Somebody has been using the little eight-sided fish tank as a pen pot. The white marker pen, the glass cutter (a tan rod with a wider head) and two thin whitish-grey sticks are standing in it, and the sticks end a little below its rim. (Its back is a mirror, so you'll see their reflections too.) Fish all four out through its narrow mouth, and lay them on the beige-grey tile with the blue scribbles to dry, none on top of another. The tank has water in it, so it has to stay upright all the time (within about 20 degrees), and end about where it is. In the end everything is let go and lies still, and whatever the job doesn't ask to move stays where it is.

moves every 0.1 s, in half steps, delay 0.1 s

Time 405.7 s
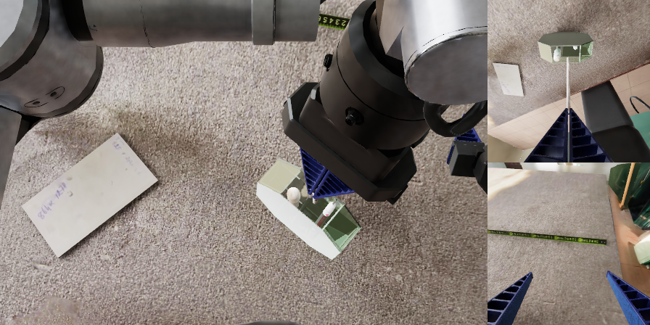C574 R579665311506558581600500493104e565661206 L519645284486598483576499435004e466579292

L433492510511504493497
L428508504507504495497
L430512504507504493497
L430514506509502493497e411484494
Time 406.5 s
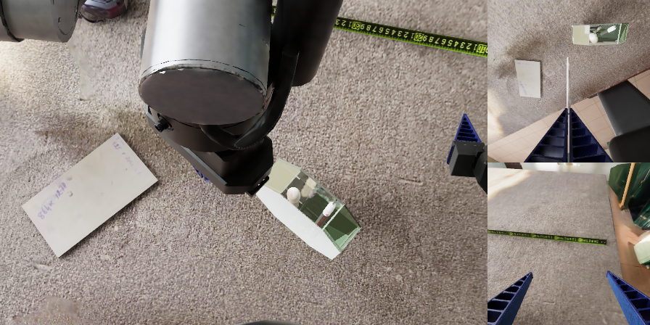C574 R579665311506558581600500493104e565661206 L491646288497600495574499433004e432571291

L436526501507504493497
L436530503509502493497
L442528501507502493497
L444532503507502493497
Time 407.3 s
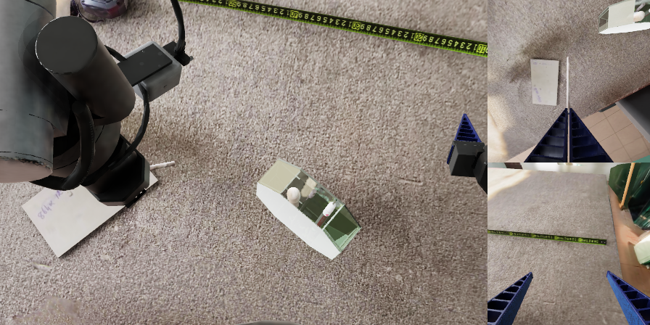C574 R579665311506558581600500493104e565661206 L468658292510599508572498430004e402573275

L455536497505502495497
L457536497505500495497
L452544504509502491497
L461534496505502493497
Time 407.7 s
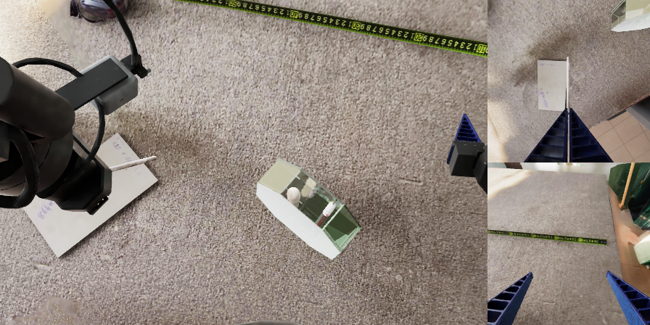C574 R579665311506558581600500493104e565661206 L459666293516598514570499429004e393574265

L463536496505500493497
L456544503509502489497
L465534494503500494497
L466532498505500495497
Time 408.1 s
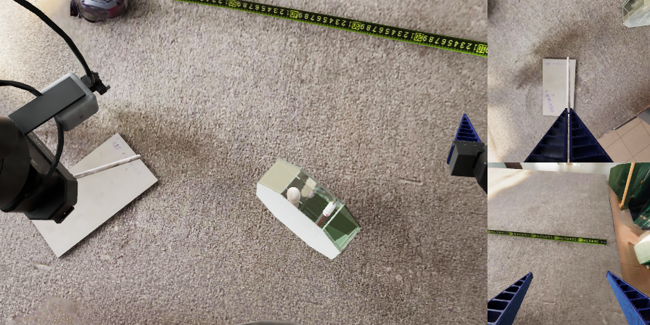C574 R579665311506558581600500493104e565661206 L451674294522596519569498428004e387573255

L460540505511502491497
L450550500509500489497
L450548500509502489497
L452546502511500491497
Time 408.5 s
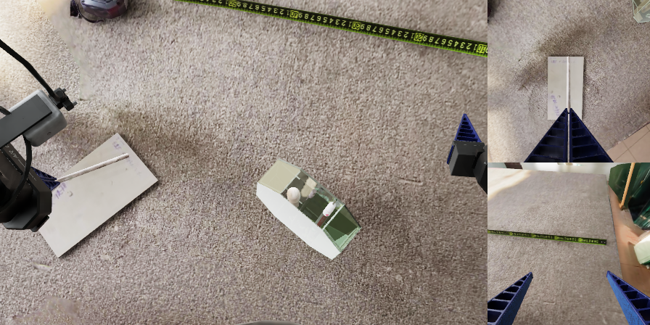C574 R579665311506558581600500493104e565661206 L444681295530592526568499426004e385572249

L454546501511500491497
L460544499509502489497
L462544500509500489497
L476530517509504491497
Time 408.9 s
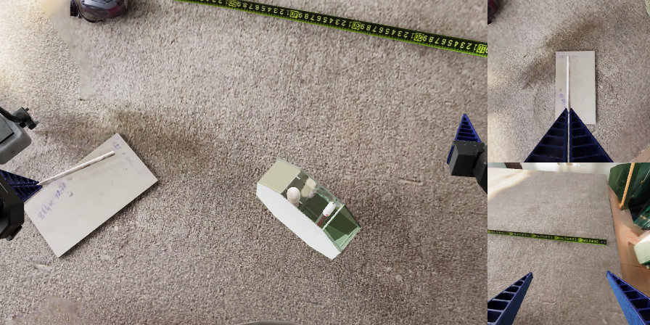C574 R579665311506558581600500493104e565661206 L436690296538586533567499426004e384573247

L482526500507502493497
L477530497504498502497
L487524493508498499497
L494512501511500491497
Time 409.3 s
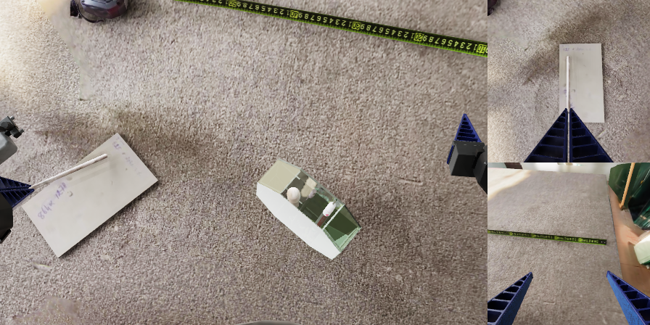C574 R579665311506558581600500493104e565661206 L432695296540585534566499425004e384575250

L492520499513502486497
L486534498516504482497
L487542493512504482497e501540528
L498548484508506481497e502546530
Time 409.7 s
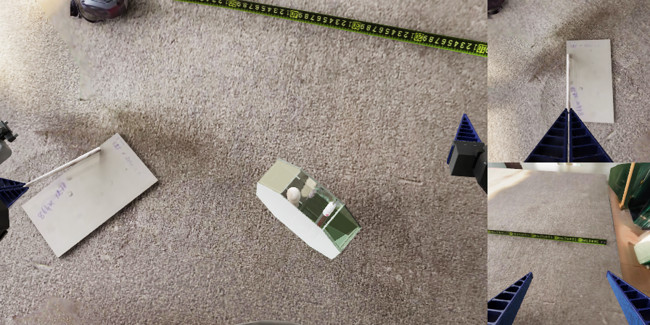C574 R579665311506558581600500493104e565661206 L429698298539583539567504426004e384577251

L507552475504508481497e501550528
L511550473500508484497e501550522
L505546475497504492497e500542514
L497532490
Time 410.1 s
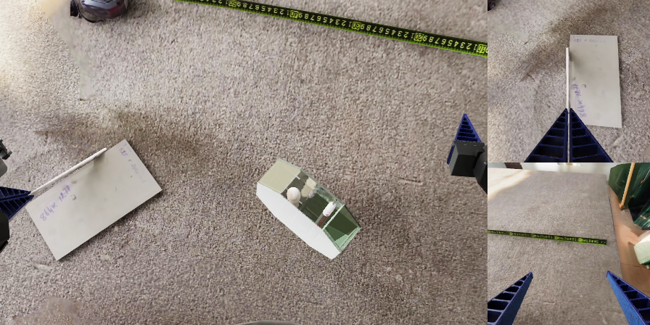C574 R579665311506558581600500493104e565661206 L429706296546579541565501424004e385584256

L498514498
L500510500
L500512502
L500512502
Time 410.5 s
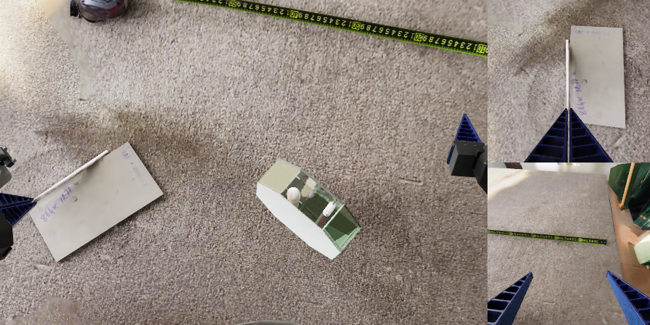C574 R579665311506558581600500493104e565661206 L429710295546579540565500424004e385588257

L500512500e495514491
L500512500e495516489
L498508500
L500508500
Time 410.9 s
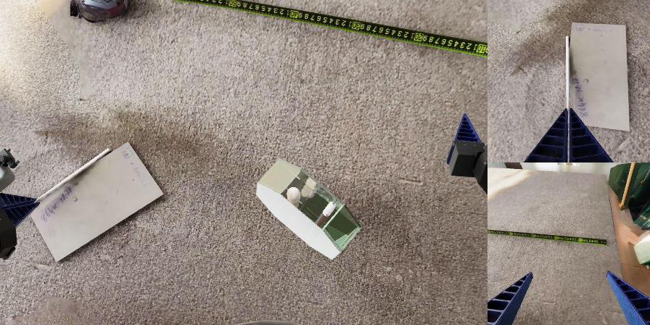C574 R579665311506558581600500493104e565661206 L429712295546579540565500424004e384590256

L500508498
L500506498
hold
hold
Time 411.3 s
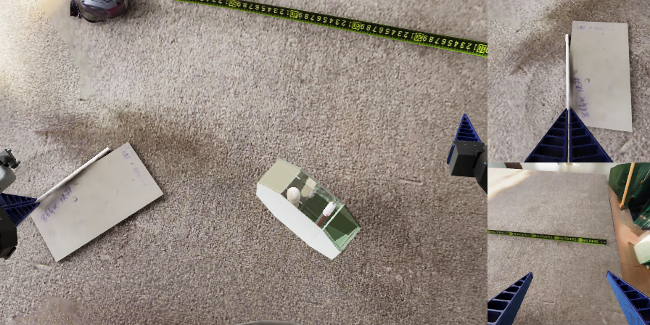C574 R579665311506558581600500493104e565661206 L429713295546579541566501424004e384591256

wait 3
L502490498
L502478498
L508478499500512498497
L516484502502522498497
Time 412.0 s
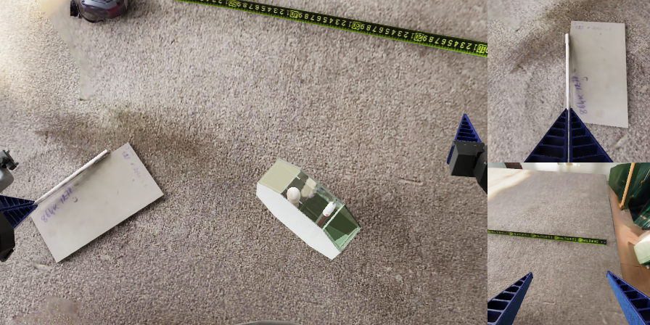C574 R579665311506558581600500493104e565661206 L429711294547579538564499423004e384589255

L505492507504514502497
L501500508
L503506506
L505508505
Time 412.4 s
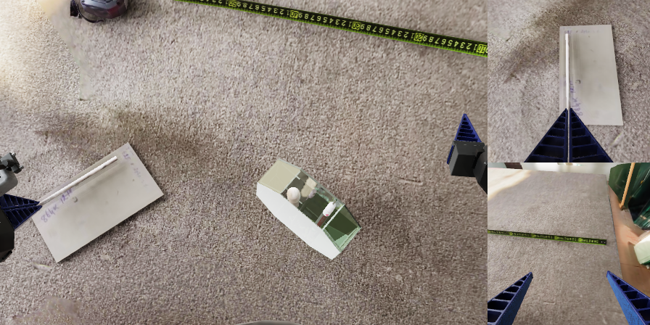C574 R579665311506558581600500493104e565661206 L431710294550579535558500418004e384589256

L501506506
L499506506
L499506506
L500506504
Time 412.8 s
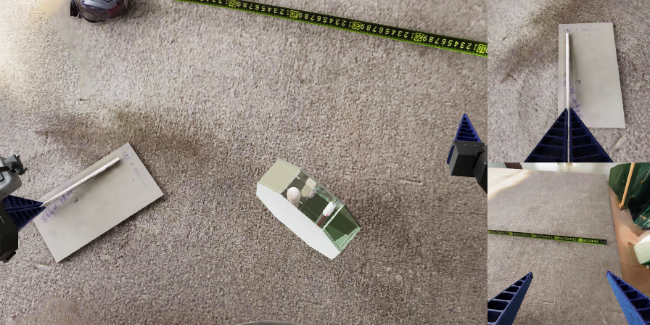C574 R579665311506558581600500493104e565661206 L431712294550579535558500418004e385591257

L500504504
L498500504
L498498504
L498498504
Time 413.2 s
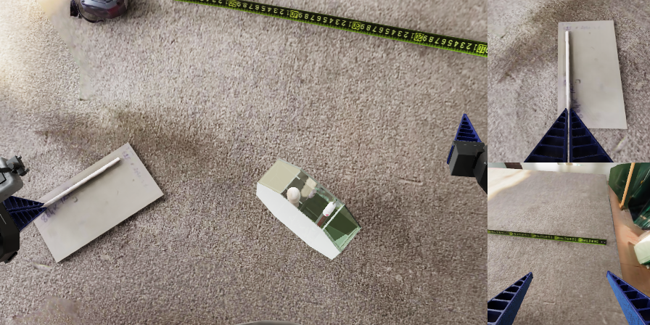C574 R579665311506558581600500493104e565661206 L431713294550579535558500418004e385591257

L498498504
L498498504
L498498504
L500498504
L500498504
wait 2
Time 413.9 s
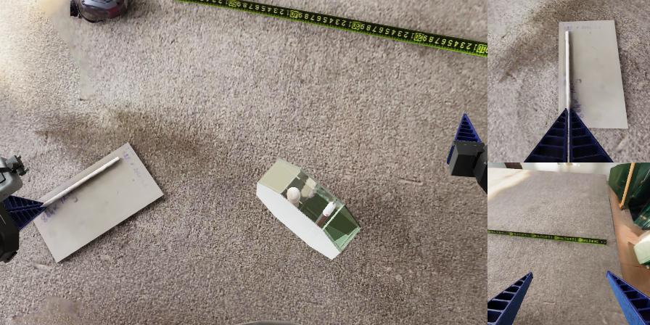C574 R579665311506558581600500493104e565661206 L431713294550579536558500418004e385591257

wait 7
L500500500496502502497
L500502500495502507497
L500502500496502504514
L504500496498500500509
L500502496500500500506
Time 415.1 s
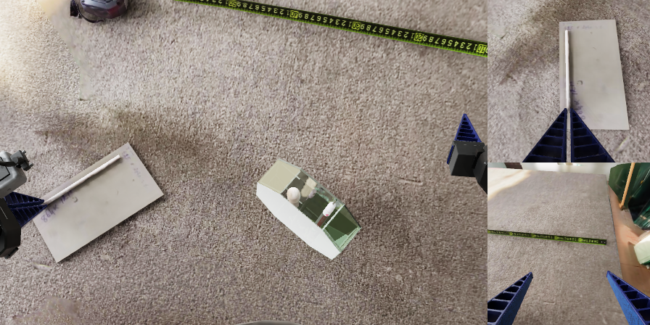C574 R579665311506558581600500493104e565661206 L431713295548581534557500418010e385591257

L499502494
L499502494
L500502496
L502488498498488500500
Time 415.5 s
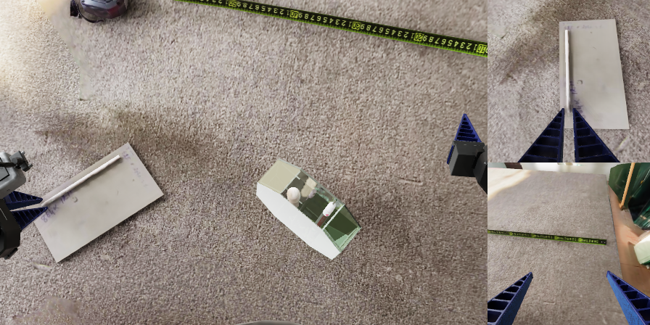C574 R579665311506558581600500493104e565661206 L431713295548581534557500418013e385590257

L504472500498476500500
L522464495496480500500
L532462496496486500500
L542460501496490500500
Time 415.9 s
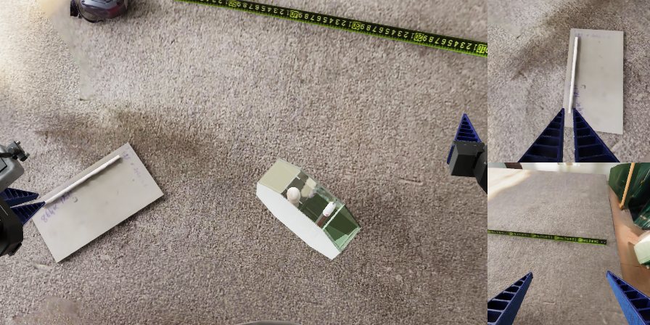C574 R579665311506558581600500493104e565661206 L432708295542582539567501426013e384586255

L544462501496494502500
L551458504496496502500
L555456506494494501500
L563448509494494501500
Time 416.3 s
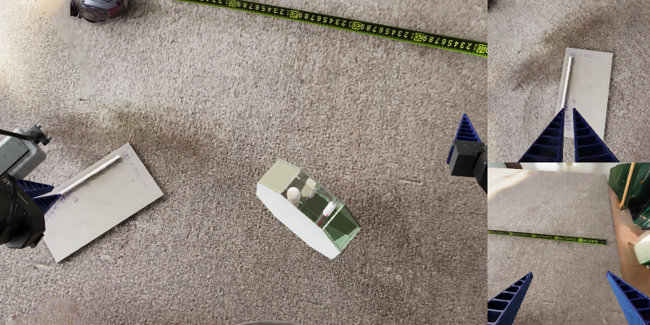C574 R579665311506558581600500493104e565661206 L440700297538584539571500430013e385581256

L570442512494494503500
L578440511495492505500
L580442509495494505500
L581446505494496503500e519516538
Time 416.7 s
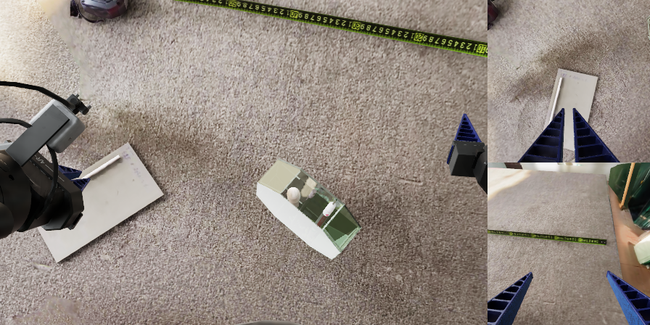C574 R579665311506558581600500493104e565661206 L453689299531587537576500436013e388579260

L577450505496494504500e526522547
L576460499494494503500
L574464499496496502500
L548476500
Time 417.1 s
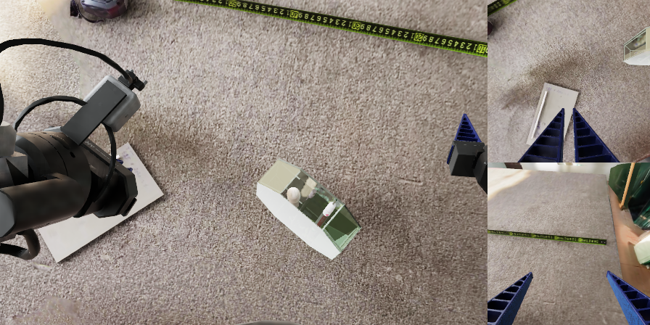C574 R579665311506558581600500493104e565661206 L468680300526590535580500440013e394583270

L550480496500500500500
L559482491
L548484494
L544488495
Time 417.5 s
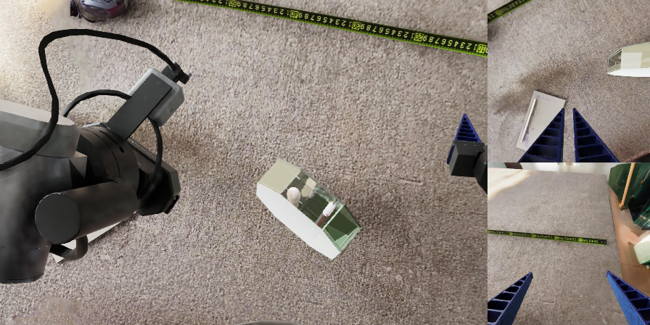C574 R579665311506558581600500493104e565661206 L478675299525590535581500441013e402586279

L556488493502500498500
L567488490504504496500e551534540
L563492489e553538536
L561496485502502498500
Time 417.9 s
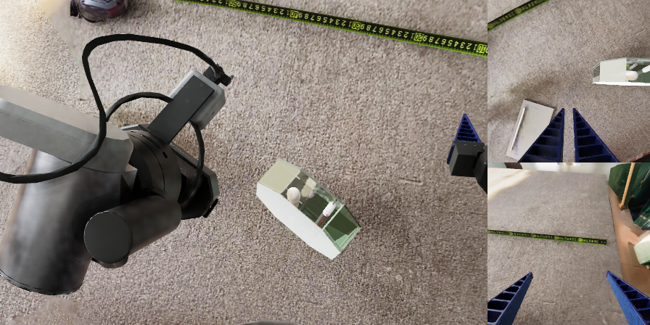C574 R579665311506558581600500493104e565661206 L490673298527589537580500440013e411590286

L559496485504502498500
L557498487504504498500
L555500488504504498500
L551502488504502498500
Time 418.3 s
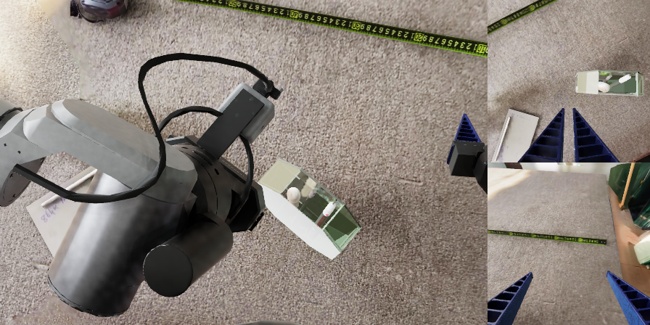C574 R579665311506558581600500493104e565661206 L502672296529588538579500439013e423595292

L547504484502502498500
L543502487502502498500e543528509
L543502489504502498500e543528507
L541504487502502498500
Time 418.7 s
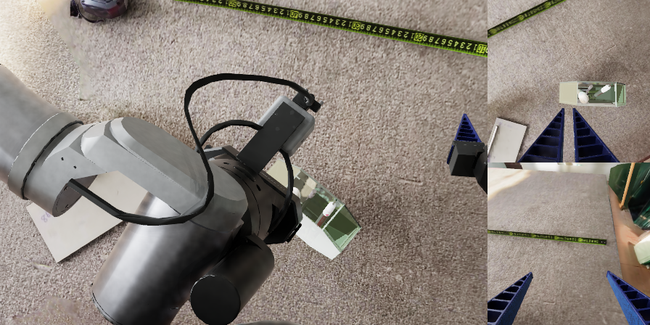C574 R579665311506558581600500493104e565661206 L511672293531586540579500438013e433600295

L537504488502504498500
L533502490504502498500
L531502490504502498500
L531502490
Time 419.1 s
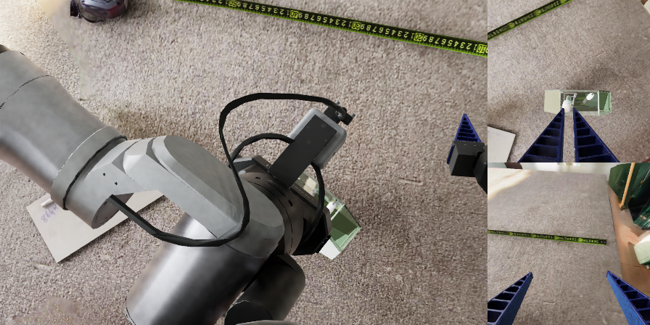C574 R579665311506558581600500493104e565661206 L519672291534584542578500437013e441603296

L527504491502502498500
L525504491504502498500
L519504492
L511502495502502500500
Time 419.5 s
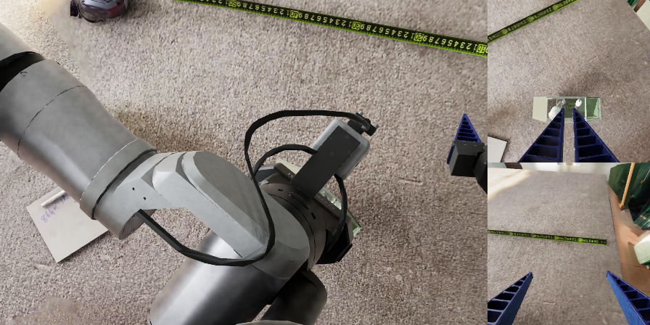C574 R579665311506558581600500493104e565661206 L525673290536583543577500436013e447604296

L510502497
L509502495502502498500
L511502495
L509504493502504500500
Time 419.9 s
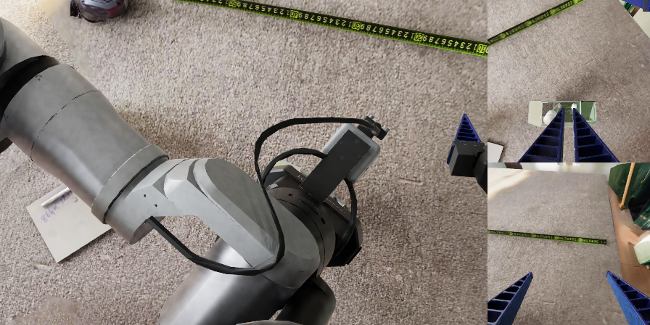C574 R579665311506558581600500493104e565661206 L527672290538581544577500436013e449605296

L509504495
L506502497502502500500
L504504498
L504506496502502498500
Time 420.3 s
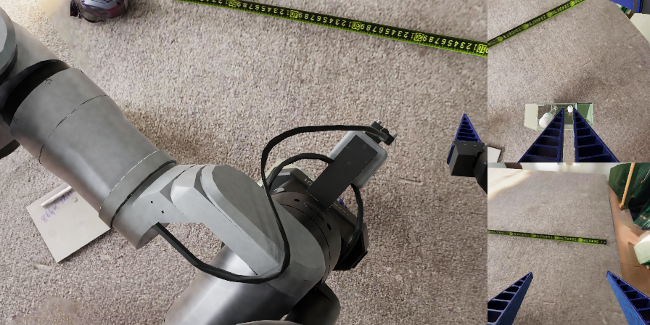C574 R579665311506558581600500493104e565661206 L529673289539580545576500435013e451606296

L502504496
L499504492
L499504494
L499504494
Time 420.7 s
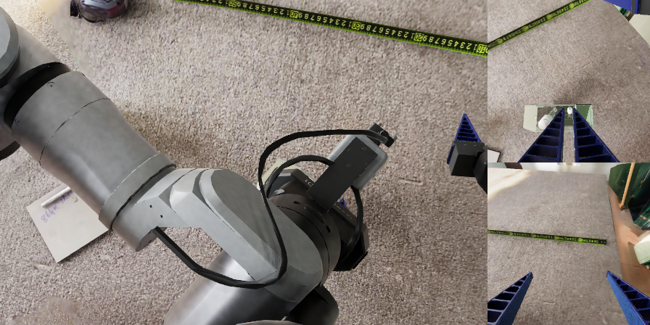C574 R579665311506558581600500493104e565661206 L529673289540580546575500434013e451606295

L499504494
L499504494
L499504494
L502502496
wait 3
L500508502
L500516504
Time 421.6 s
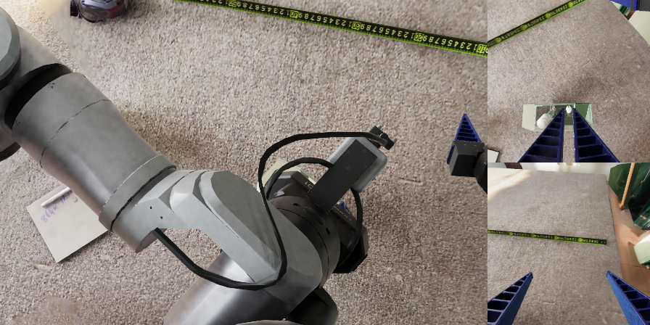C574 R579665311506558581600500493104e565661206 L530674289540580545575500434013e451607295

L498520504
L500518504
L500512502
L498510502
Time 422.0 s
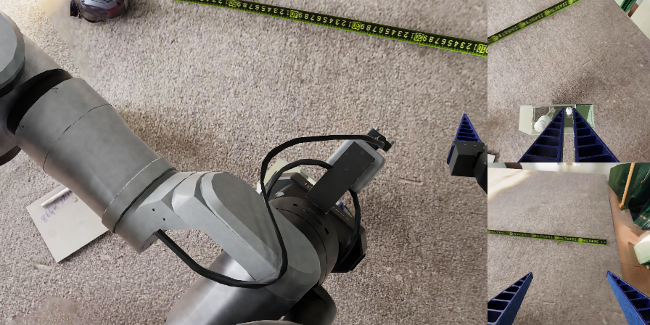C574 R579665311506558581600500493104e565661206 L530677289540580545575500434013e450608295

L498512502
L500510502
L500508500
L500508500
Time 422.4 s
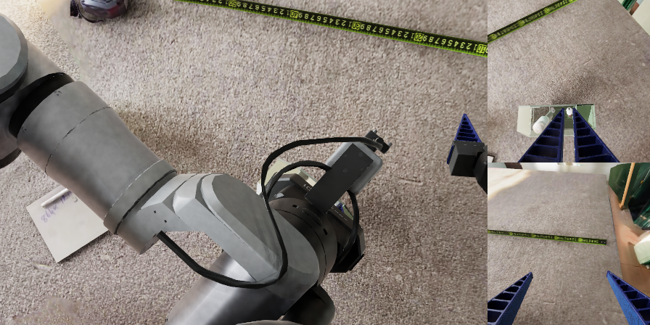C574 R579665311506558581600500493104e565661206 L530679289540580545575500434013e450609295

L498508502
L500508502
L500504502500498502487
L498502500500500502487
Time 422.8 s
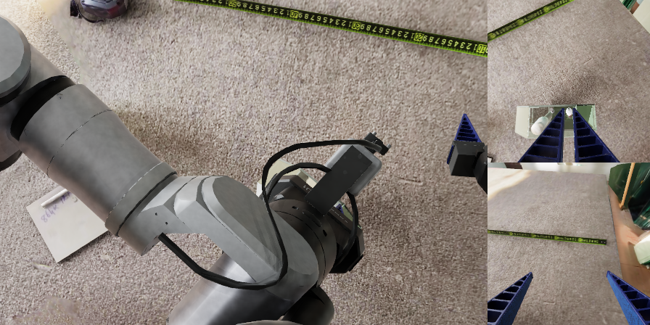C574 R579665311506558581600500493104e565661206 L530680289540580545575500434009e450610295

hold
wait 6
L500494498502500498497
L500490496504500496497
L498478496
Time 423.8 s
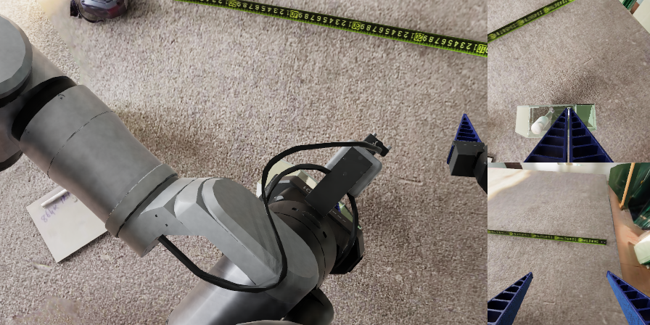C574 R579665311506558581600500493104e565661206 L530679289540579546575500434004e450610295

L498466498
L504438504
L505418505
L507404507
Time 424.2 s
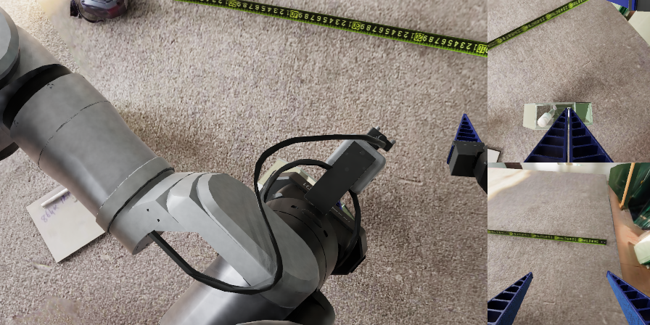C574 R579665311506558581600500493104e565661206 L529671289540579546575500434004e451605296

L507400509
L507392511
L508386513
L490404517500498500497
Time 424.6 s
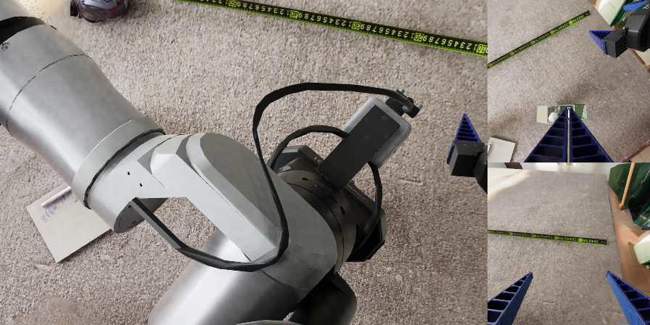C574 R579665311506558581600500493104e565661206 L530650290540579545575500433004e450593297

L472426519498498502497
L452468518493500509497e441460493
L440500517489502511497e431476492
L442512517489502511497
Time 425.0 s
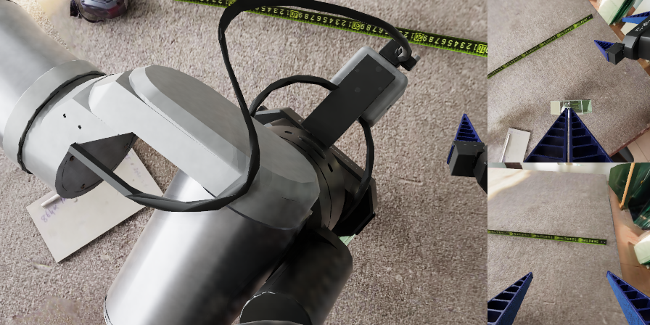C574 R579665311506558581600500493104e565661206 L522639293537583542574501433004e442583296

L441520513487502512497
L439526513487502514497
L443526513487500512497
L447532510487500512497
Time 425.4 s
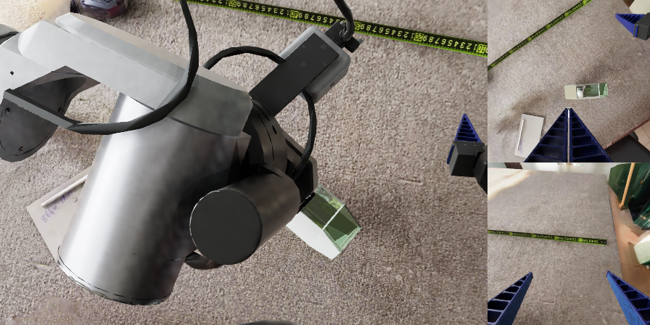C574 R579665311506558581600500493104e565661206 L510643295530589534572503431004e430583294

L445542512486502514497
L453540510487500514497
L457542509487500514497
L453550508486502516497
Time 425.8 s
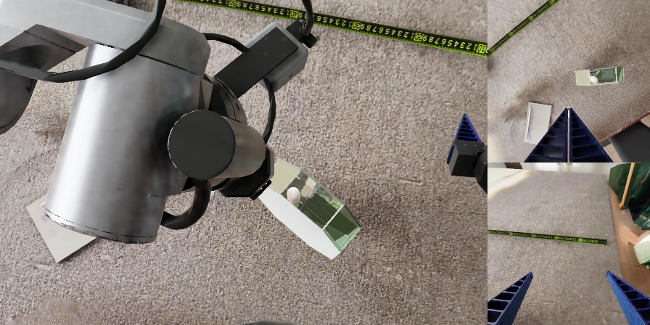C574 R579665311506558581600500493104e565661206 L500651297522594526570504429004e423586292

L461542509487500512497
L462544506487500512497
L459554507484502516497
L468542504487500514497
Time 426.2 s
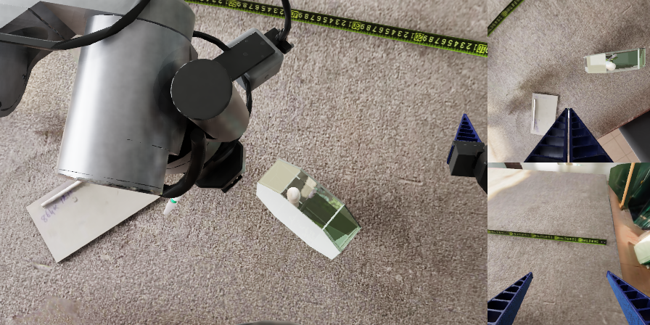C574 R579665311506558581600500493104e565661206 L491660299513598517568504427004e420589291

L470544505487500514497
L464554506484504516497
L472540503487500514497
L474540503489500513497
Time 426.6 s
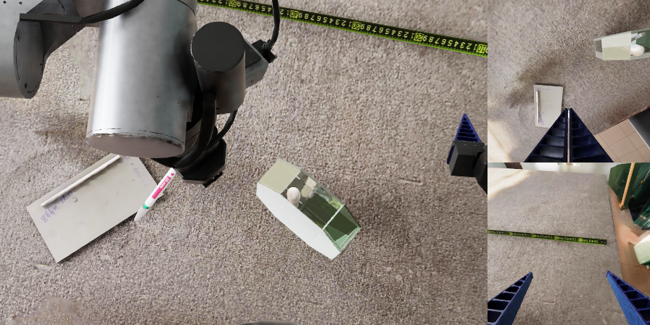C574 R579665311506558581600500493104e565661206 L485669300503600508566504425004e421593292

L468552504484502518497
L460562505480502520497
L464558504482502520497
L464554504482502520497
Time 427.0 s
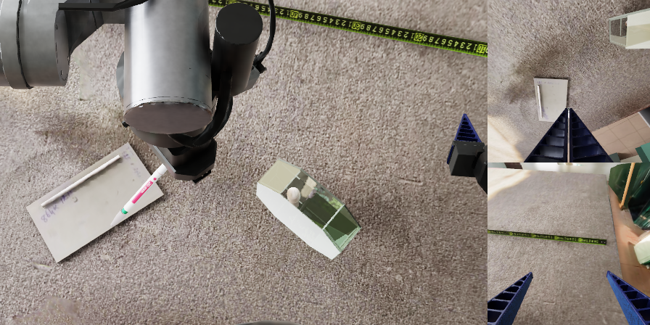C574 R579665311506558581600500493104e565661206 L479679301491600497563504422004e426598293

L466552504480502520497
L468550504480502522497
L470548503482502522497
L472544503482502520497
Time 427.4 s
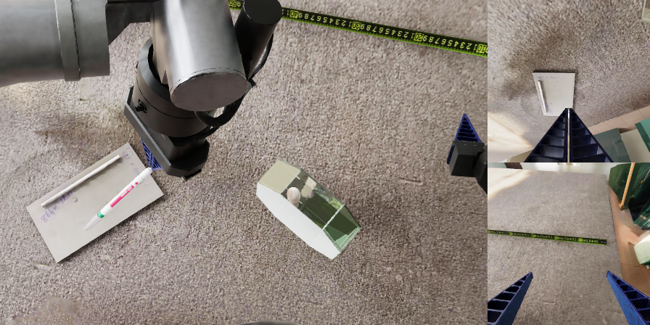C574 R579665311506558581600500493104e565661206 L473690302476596485560502420004e434604294

L472542501482502520497e555518504
L476540501482500520497e565516502
L479538507484502522497
L483536506491500513497
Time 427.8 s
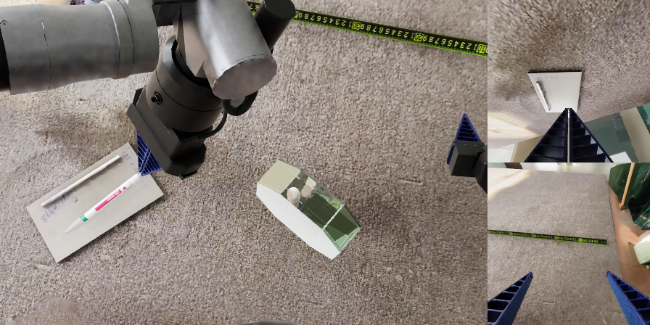C574 R579665311506558581600500493104e565661206 L468698302462589474557500418004e444609295

L486534502496498504497
L490532501
L496532498
L496530498e514506498
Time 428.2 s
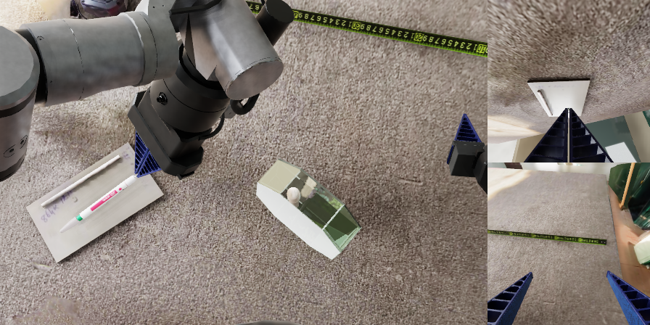C574 R579665311506558581600500493104e565661206 L466705303459587472557500418004e450614294

L496526496e514502498
L496514502
L498512500
L500512500
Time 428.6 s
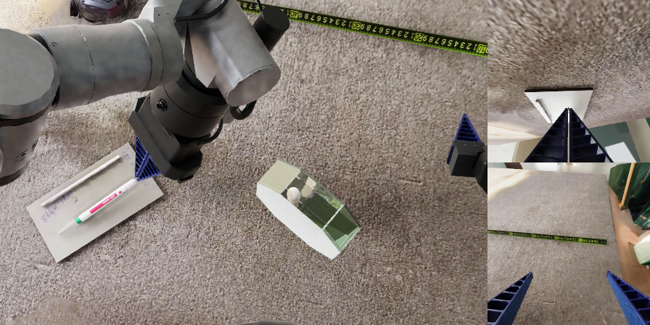C574 R579665311506558581600500493104e565661206 L465709303459587471557500418004e452615293

L500514498
L500514498
L500514498
L500510498
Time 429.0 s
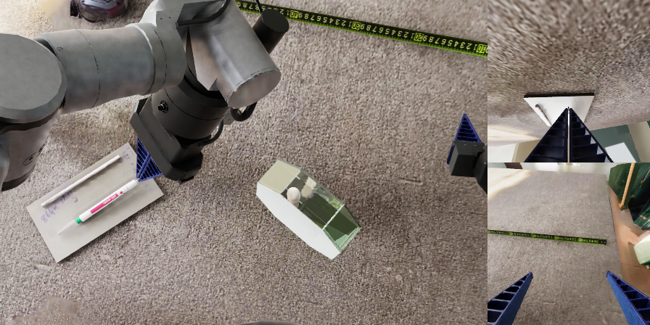C574 R579665311506558581600500493104e565661206 L465711303459587471557500418004e453616293

L500510498
L500510498
L500508496
L498504498
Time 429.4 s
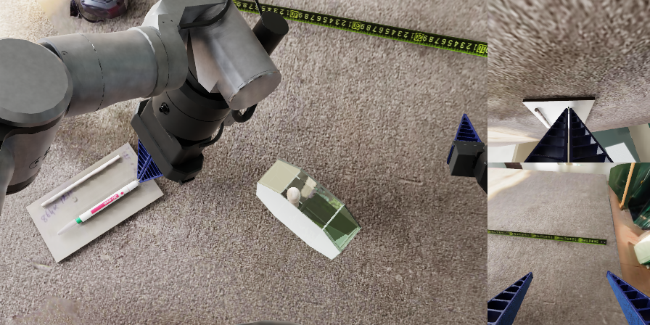C574 R579665311506558581600500493104e565661206 L465712303459587471557500418004e454617292

L498504498
L500504498
L500502498
L500502496
hold
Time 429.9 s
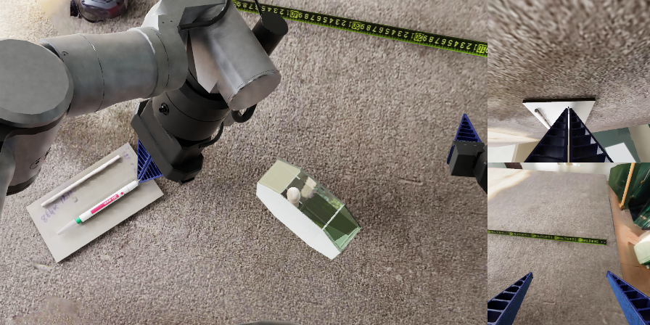C574 R579665311506558581600500493104e565661206 L465713303459587471557500418004e454617292

hold
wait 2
L498502498500500500514
L500502500500500500510
L500500500500500500506
